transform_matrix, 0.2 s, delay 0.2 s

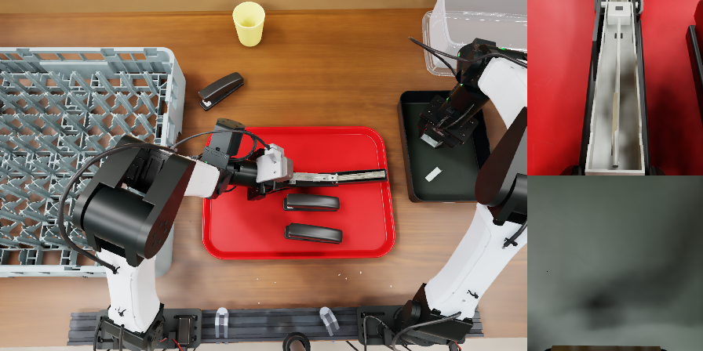R 387 -353 32, -10 4 -99, -67 -74 4, 39. L 300 -31 16, -1 -89 -46, -100 1 1, 29. Camera 64 30 785, 31 0 -95, -2 -100 0
right matrix: 0.732 -0.674 -0.099 0.387 -0.674 -0.738 0.037 -0.353 -0.098 0.040 -0.994 0.032; gripper: 0.039
left matrix: 0.007 -1.000 -0.012 0.300 -0.461 0.007 -0.887 -0.031 0.887 0.011 -0.461 0.016; gripper: 0.029

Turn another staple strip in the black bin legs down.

right matrix: 0.897 -0.393 -0.201 0.368 -0.397 -0.918 0.021 -0.375 -0.193 0.061 -0.979 0.054; gripper: 0.034
left matrix: 0.003 -1.000 -0.001 0.301 -0.475 -0.001 -0.880 -0.028 0.880 0.003 -0.475 0.013; gripper: 0.000
